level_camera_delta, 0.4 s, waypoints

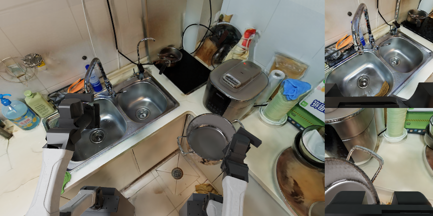R 325 789 322, 47 58 67, 77 10 -63, 9. L -296 668 406, -1 58 81, 100 4 -2, 49. Camera 952, 0 82 57, 100 0 0

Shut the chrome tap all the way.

R632528445493524507491 L552584621507517538499
